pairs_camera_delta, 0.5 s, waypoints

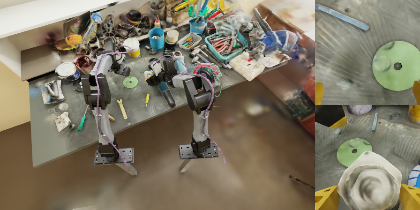R -47 -179 1031, -74 -13 66, 54 -71 46, 60. L -243 -217 1063, 9 11 99, 95 27 -12, 93. Camera 925, -2 -48 -88

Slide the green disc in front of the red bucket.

R: position x=+9 y=+3 z=-43 rotation rx=+4.3 ry=-7.0 rz=-7.2 grip=-40 | L: position x=+63 y=+17 z=+26 rotation rx=-5.6 ry=+6.7 rz=+9.4 grip=+1
